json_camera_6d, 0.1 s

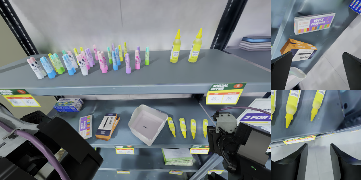R 359 225 455, 33 -3 94, 94 -11 -33, 39. L -359 171 434, -16 43 89, -51 -81 30, 87. Camera 557, -3 -82 -57
{"right": {"position": [0.359, 0.225, 0.455], "rotation": [-0.115, -0.993, 0.013, 0.937, -0.113, -0.332], "gripper": 0.039}, "left": {"position": [-0.359, 0.171, 0.434], "rotation": [-0.845, 0.404, -0.351, -0.509, -0.808, 0.296], "gripper": 0.087}}

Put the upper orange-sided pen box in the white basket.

{"right": {"position": [0.367, 0.192, 0.476], "rotation": [-0.075, -0.987, -0.141, 0.886, -0.002, -0.464], "gripper": 0.038}, "left": {"position": [-0.346, 0.169, 0.439], "rotation": [-0.923, 0.193, -0.332, -0.297, -0.907, 0.299], "gripper": 0.087}}
